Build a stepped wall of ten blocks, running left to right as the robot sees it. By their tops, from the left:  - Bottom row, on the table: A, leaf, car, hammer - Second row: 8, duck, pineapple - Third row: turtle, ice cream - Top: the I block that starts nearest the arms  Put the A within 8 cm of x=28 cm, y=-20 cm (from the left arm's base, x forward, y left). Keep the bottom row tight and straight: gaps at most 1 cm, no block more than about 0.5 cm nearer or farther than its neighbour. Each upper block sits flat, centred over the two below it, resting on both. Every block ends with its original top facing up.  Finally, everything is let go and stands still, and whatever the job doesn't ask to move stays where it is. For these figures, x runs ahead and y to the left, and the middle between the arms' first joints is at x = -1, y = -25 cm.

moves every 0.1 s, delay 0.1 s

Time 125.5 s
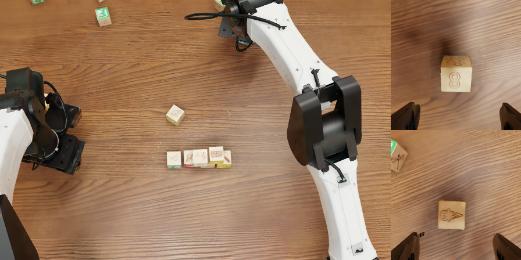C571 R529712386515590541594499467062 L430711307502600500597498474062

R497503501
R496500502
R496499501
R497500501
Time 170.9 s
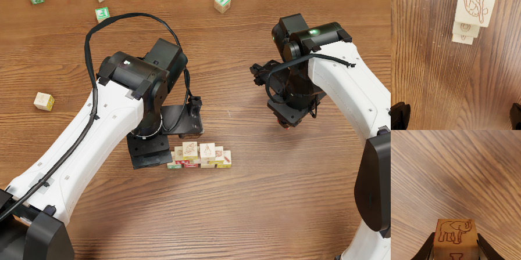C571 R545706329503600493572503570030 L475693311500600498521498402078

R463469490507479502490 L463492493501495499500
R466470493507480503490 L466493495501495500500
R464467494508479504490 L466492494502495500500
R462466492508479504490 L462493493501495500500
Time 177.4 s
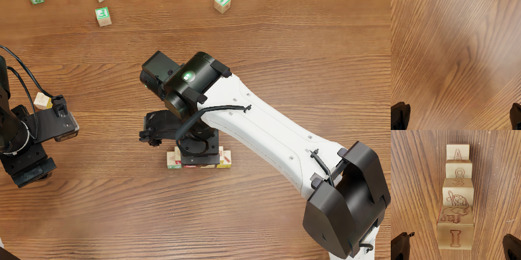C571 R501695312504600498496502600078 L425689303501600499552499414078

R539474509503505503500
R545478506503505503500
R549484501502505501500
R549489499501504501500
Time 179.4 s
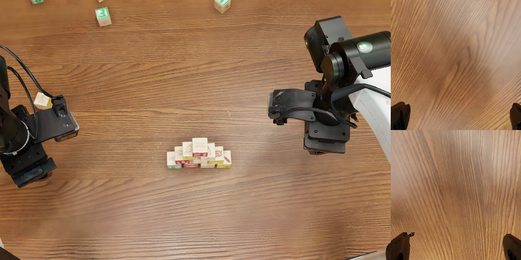C571 R553686315502600498512502599078 L425689303501600499552499414078

R514497495
R514497495
R511497495
R508497495
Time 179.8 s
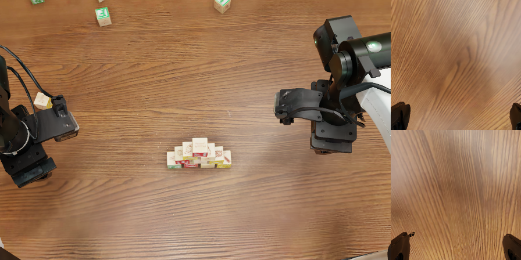C571 R556686315502600498512502599078 L425689303501600499552499414078

R506497495
R505497494
R505497494
R503497496
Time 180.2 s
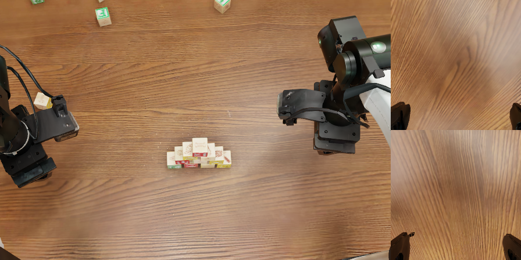C571 R557685315502600498512502599078 L425689303501600499552499414078

R502498496
R502499496
R502499497
R502499496
R502499496
R502499496
R502499497
R502499497
R502499497
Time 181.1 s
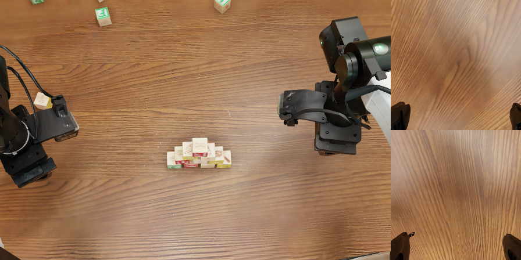C571 R557685315502600498512501599078 L425689303501600499552499414078

R502499497
R502499497
R501498498
R501499498
R500499498
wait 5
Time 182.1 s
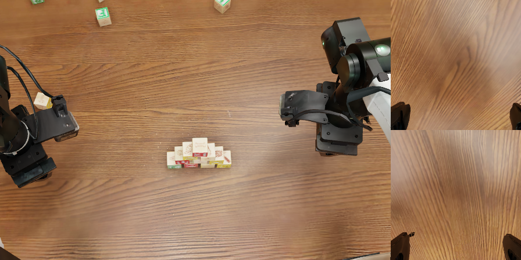C571 R557685314502600499513501599078 L425689303501600499552499414078

hold
hold
hold
hold
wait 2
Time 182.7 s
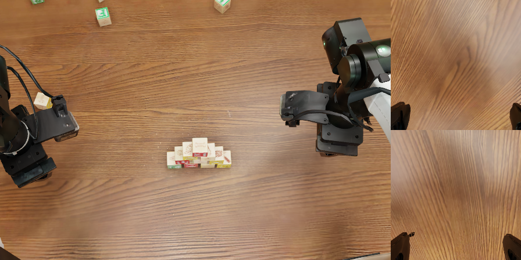C571 R557685314501600499513501599078 L425689303501600499552499414078

hold
hold
hold
hold
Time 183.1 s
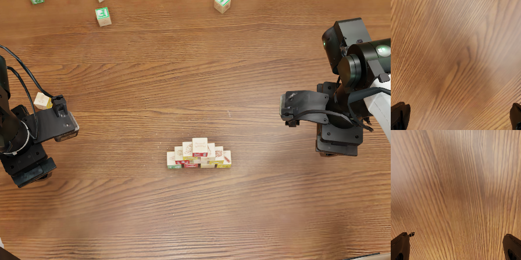C571 R557685314501600499513501599078 L425689303501600499552499414078

hold
hold
hold
hold
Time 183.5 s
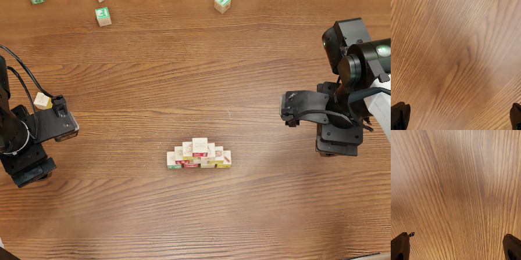C571 R557685314501600499513501599078 L425689303501600499552499414078

done
